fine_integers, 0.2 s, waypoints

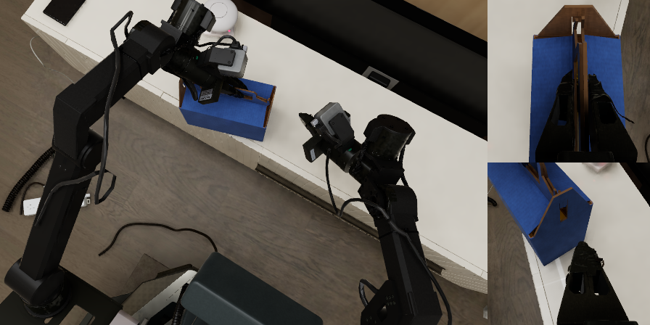R 525 52 181, 31 86 -42, 94 -34 0, 0. L 510 185 172, 22 -73 -65, -96 -28 0, 11. Camera 277 43 869, 15 9 -98, 51 -86 0
52509,5196,18077,-18169,-12819,-11669,0,51022,18462,17211,19776,-14829,9164,1135

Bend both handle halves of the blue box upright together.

52506,5196,18074,-18169,-12819,-11667,0,51031,18464,17269,19730,-14847,9219,1094
